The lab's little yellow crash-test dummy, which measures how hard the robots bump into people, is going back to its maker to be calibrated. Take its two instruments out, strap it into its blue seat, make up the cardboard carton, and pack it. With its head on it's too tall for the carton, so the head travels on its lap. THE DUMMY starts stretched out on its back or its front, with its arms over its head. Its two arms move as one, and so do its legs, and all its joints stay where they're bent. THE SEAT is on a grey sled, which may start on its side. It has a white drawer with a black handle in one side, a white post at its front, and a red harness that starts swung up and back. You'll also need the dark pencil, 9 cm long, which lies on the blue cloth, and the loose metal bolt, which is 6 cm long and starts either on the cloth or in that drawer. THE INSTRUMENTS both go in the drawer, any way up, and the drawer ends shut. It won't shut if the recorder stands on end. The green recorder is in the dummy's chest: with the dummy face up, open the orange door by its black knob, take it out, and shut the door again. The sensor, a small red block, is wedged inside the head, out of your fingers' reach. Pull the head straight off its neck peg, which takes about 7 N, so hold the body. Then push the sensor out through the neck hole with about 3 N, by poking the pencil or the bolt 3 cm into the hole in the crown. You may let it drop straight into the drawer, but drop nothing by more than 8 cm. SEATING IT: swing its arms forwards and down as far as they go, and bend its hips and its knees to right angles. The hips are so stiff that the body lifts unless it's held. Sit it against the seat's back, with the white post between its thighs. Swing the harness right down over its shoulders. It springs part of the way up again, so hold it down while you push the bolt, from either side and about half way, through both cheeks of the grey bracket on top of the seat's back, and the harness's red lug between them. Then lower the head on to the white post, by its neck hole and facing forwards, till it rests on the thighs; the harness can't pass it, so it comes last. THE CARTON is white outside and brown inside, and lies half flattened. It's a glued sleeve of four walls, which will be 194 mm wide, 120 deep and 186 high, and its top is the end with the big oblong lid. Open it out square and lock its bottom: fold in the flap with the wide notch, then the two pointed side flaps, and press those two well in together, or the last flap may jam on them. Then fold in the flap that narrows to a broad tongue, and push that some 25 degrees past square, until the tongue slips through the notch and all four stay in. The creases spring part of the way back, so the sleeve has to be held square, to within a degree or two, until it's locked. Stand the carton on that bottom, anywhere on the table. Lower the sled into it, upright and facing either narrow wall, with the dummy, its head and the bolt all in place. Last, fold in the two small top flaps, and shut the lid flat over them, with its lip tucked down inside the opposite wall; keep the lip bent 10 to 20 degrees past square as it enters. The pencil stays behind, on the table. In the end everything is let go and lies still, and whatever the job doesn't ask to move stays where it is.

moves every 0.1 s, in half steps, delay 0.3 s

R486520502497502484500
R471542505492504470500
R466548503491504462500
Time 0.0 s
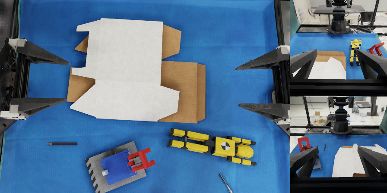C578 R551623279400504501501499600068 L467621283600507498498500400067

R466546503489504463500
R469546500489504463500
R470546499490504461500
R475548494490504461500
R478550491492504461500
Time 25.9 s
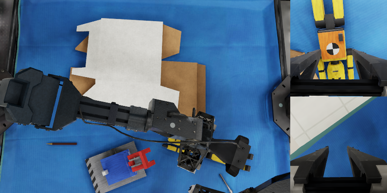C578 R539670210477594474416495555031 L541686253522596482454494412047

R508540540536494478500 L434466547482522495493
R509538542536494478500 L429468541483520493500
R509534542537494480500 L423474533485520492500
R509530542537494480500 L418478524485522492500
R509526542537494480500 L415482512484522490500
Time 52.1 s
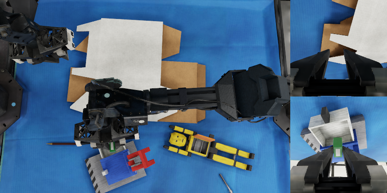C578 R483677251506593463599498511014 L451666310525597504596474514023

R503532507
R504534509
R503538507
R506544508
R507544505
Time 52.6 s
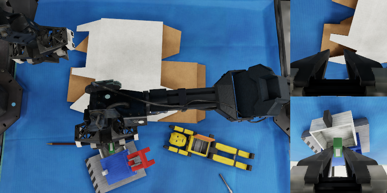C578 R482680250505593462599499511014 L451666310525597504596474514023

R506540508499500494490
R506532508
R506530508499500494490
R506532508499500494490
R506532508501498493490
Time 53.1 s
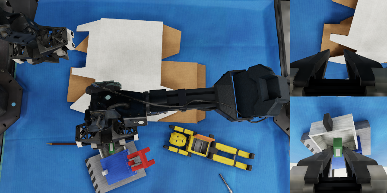C578 R482682250505592462599500511014 L451666310525597504596474514023

R507532510501500493490
R505528506
R503516505
R502514504
R504510503
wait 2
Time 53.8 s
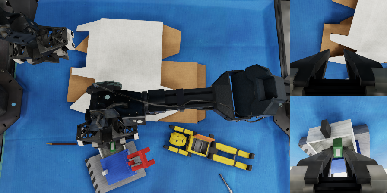C578 R483685251507592462599497511014 L451666310525597504596474514023

hold
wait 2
R500498500501500502514
R499498498501498502511
R497494499499500503508
R500492500
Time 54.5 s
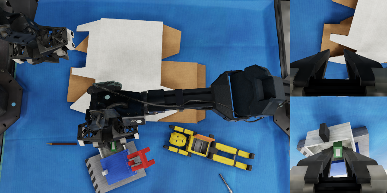C578 R483686251508592462599496511016 L451666310525597504596474514023

R500492500
R500494500
R499494498
R499494498
R498476510
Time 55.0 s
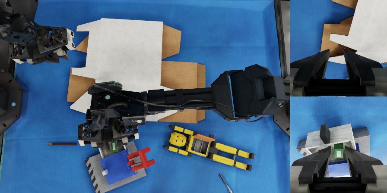C578 R483686251507592462599497511023 L451666310525597504596474514023

R497456517
R493438523502500504500
R489426528501500506500
R491414522502494514500
R492404515506488522500
R493412508505486524500
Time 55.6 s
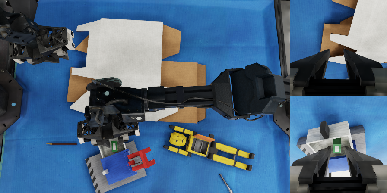C578 R484680254509592463599496513024 L451666310525597504596474514023

R500414500508482525500
R507416497510478524500
R505432493508482521500
R512430483509478522500
R519428480510472524500
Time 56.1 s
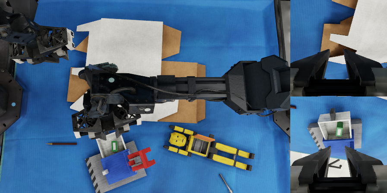C578 R483663258499595468597509524024 L451666310525597504596474514023

R515440484508478521500
R519440480510476520500
R524442477512472521500
R533438471513466523500
R538438468513464523500
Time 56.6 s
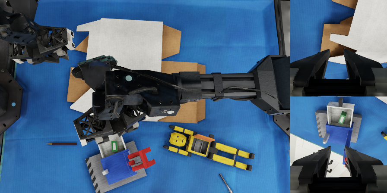C578 R487650257491596473589520541024 L451666310525597504596474514023

R542448467514462520500
R545458465515462517500
R547470464517460516500
R548476461514460515500
R550488465515460513500
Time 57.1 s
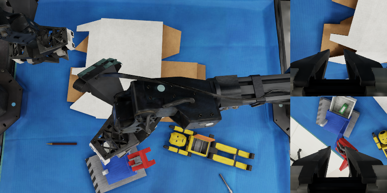C578 R496638252483596479570526566024 L451666310525597504596474514023

R551494464514460511500
R546502467512464507500 L528490502497494499488
R539506470512468506500 L556480502493488499488
R534512475511470504500 L579470502492486497493
R534514475511470504500 L587468496490488498487
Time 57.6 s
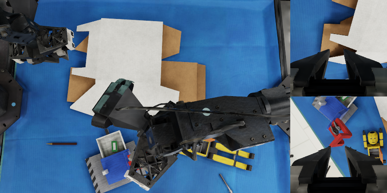C578 R507634246481597484544523587024 L451666311525597504595474516019

R535516476511472504500 L589470495490486498488
R535518476511472504500 L589472495490486498500
R535522476510472502500 L589472490492488497500
R537524475509470500500 L589476486492488497500
R535524476509472500500 L587476482489488496500
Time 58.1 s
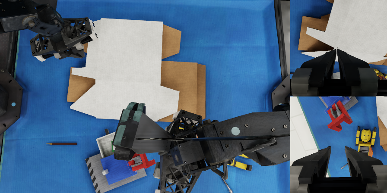C578 R516636243481598488523516596024 L468662312525597500593477530000

R538528477511472499500 L588480480489488496500
R537532480511470499500 L589482477490488498500
R537532480511470499500 L586484476490488498500
R536534483509472500500 L586484472490488498500
R540536483510470497500 L585488468490486498500
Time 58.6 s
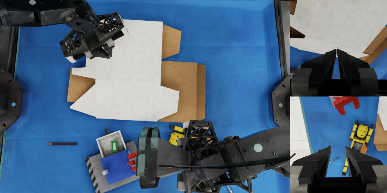C578 R526639240484598491501509600024 L486659310525597495588479542000

R538538486510472497500 L583488464492488497500
R540538485510472497500 L581490461490488498500
R540538487510470497500 L582490458490488498500
R538538486510470497500 L578490458490488498500
R539540488511472495500 L575494453490488498500
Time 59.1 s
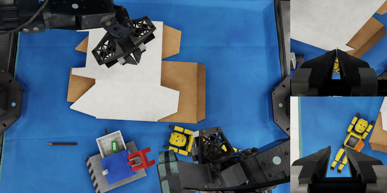C578 R535644238486599495480502598024 L503660305524597491583484553000

R541542489511470495500 L575496448490488498500
R541542493511472495500 L571496450491488500500
R541542493509472496500 L570496446491488500500
R542544495511470495500 L566500444491488500500
R539542494510472493500 L562498444490490498500
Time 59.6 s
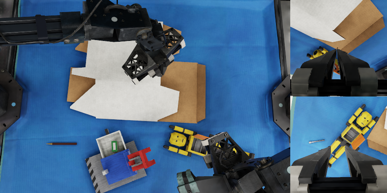C578 R545650238489599499459496591024 L519664297523596486577491563000

R541544498510472493500 L559502438490490498500
R545544501510470493500 L559502434489488501500
R542544500510472493500 L555500434491488500500
R541544502510472493500 L550502429491490500500
R544546503512470492500 L548504428491488500500
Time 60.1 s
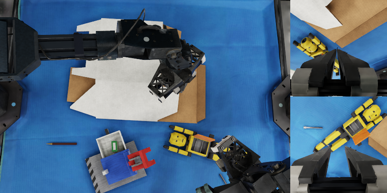C578 R554657239492600503440492579024 L532670287521596482570498571000

R542542504510472493500 L544502430488488499500
R543542506510472493500 L539504428489490501500
R539540508510474493500 L534500432491490500500
R535538508510476493500 L529496440493492499500
R529534506510480493500 L524490444495494498500
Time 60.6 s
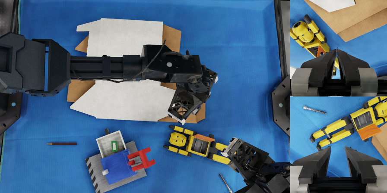C578 R564663241494599508424490564024 L541678274519596477562506578000

R518526500506488495500 L518478458496496495500
R518526500506488495500 L510470475496500495500
R520528504506488495500 L508466485497500493500
R520526504505486493500 L506464490497500495500
R517524503506488495500 L506464490499500494500
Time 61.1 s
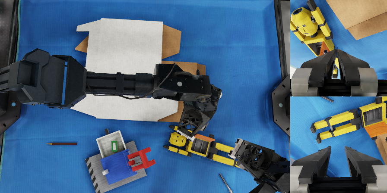C578 R569667243494599511416489554024 L544683266517595475559510580000

R516524501506490495500 L506466490
R516524501506490495500 L506468490497500495500
R517524503505488493500 L506470495
R514524502505490493500 L504474494
R509520500505494496500 L502478495
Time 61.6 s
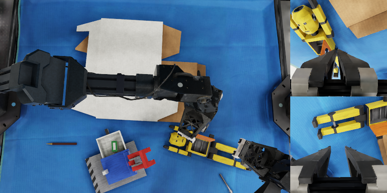C578 R573669245495599513412489547024 L545682266517595475559511580000

R505516497505496496500 L502488499
R505516496505498496500
R505516496
R503516496
R503514496
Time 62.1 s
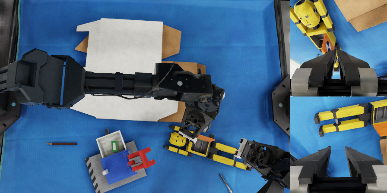C578 R574670246495599514410490543024 L545679265519595474559510580000

R502514499
R501510497
R499506498
hold
hold
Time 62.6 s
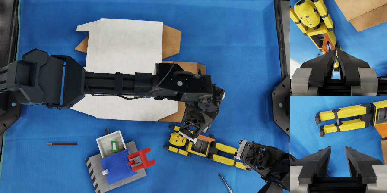C578 R575671245497599515410491542024 L545679265519595474559510580000

hold
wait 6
R501504497498484501514 L505524491501502502500
R503510496500466500514 L509548487502504504500
R505514497501456497522 L500554469501506506500
R507516501501454497515 L491550453502504508500
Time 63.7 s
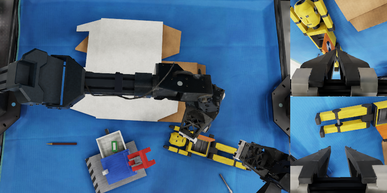C578 R574672245497599515409491541029 L546678265520594474559509580000

R509518505503454496521 L484538443501502506500
R508518503502454499515 L479538439
R510518502502454499508 L475546448
R510518502504454498500 L476546456
R510516502504454498500 L482542471
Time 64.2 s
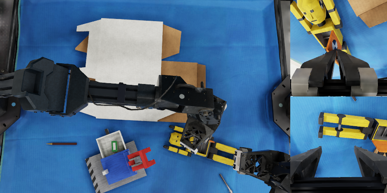C578 R574674244492599513401491507063 L545683256518595474561510579000

R511514504504452498500 L486538485
R511516504504452498500 L489528492
R511516504504454498500 L493518499
R512516503504456498500 L491496504502494504514
R511514504504460498500 L488488508502492504505
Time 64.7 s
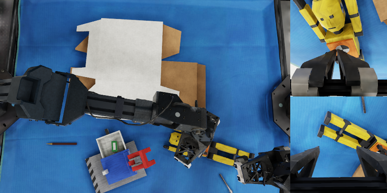C578 R575677243489599511405493471064 L543689250518595474561510578000

R509510505502470499500 L490482507502492504500
R512512506504468498500 L495490507504486503510
R511512504504460500500 L495502504506482504516
R512512503504454500500 L496506506508480503525
R512512503504454500500 L496506502507480501517
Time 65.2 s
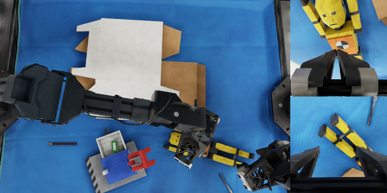C578 R575680242487599509416494447064 L543686251519595476558509581004

R513512505504454500500 L498506501509478500525
R511514504504454500500 L499504503509476500517
R513514505504454500500 L500506504510476502525
R513514505504454500500 L500506504510474502517
R513512505506454499500 L499506503507484501509
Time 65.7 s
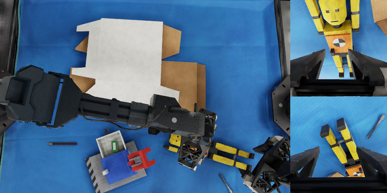C578 R577682241484598507441496419064 L544685252524596485541504591046

R513512505507454501500 L498506501503494501500
R510508506504470500500 L499508503
R508506507502486499500 L498508501
R509504509 L499508503
R506502508 L497508504
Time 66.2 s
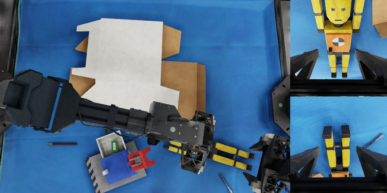C578 R578684241482598505468499405064 L544685252525596491532501595063

R506502508 L499508503
R507502510 L499508503
R504502509 L497508504
R503502505 L499508503
L498506501
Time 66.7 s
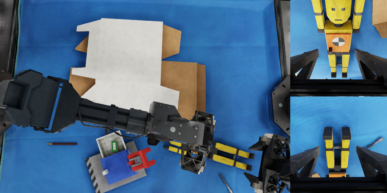C578 R578685241482598504472499404064 L544685252525596491532501595063

L499506503
L499506503
L499506503
L499506503
L498506501
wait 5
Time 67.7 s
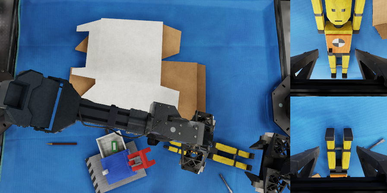C578 R579685241482598504472499404064 L544685252524597491531501595063

R496518500500500504500 L504518500
R490532498502500508500 L509532500501500502500
R490536498502502508500 L510536502
R493534499 L512530501
R497532499 L510524502
R498526501 L509520500
R500518500 L506512499
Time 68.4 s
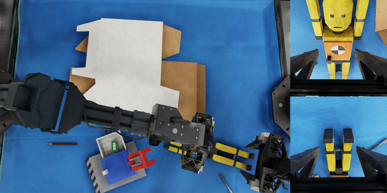C578 R577689241478597505471498404064 L545691252523597491531501595063

R501518502 L507510501
R498518501 L507510501
R499520503 L508512498
R498522505 L508512498
R499518503 L505510497
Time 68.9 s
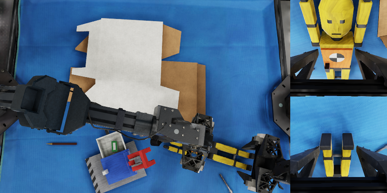C578 R576693241478597504473498404064 L546695252523597491531501595063

R502512504 L504504498
R502506504
R502506504
R504506503
R501506502
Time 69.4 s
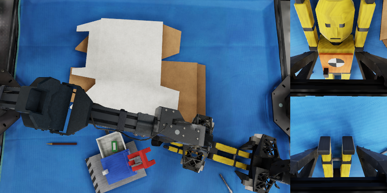C578 R575695241478597504473498404064 L546697252523597491531501595063

R503504501
hold
hold
hold
hold
